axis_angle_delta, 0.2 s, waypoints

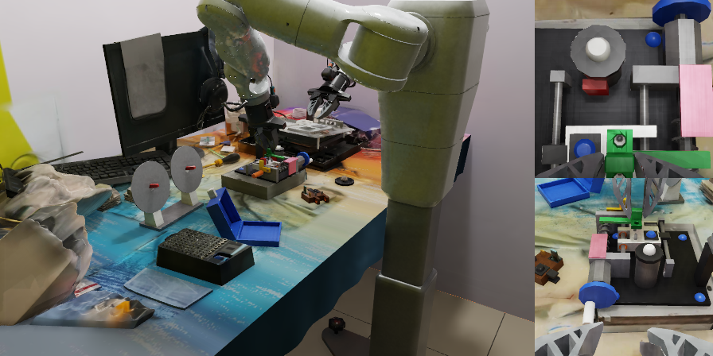R 385 -236 169, 4 83 -56, 100 -6 -1, 26. L 407 -19 115, -2 -35 -94, -100 2 1, 13. Camera -335 999 522, 55 -75 -36, -81 -59 -1

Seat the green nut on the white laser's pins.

right position: 0.0 0.0 -0.1; gripper: 2.6
left position: 0.1 -0.1 -0.3; rotation: 0.29 -0.40 0.87 1.1; gripper: 0.0
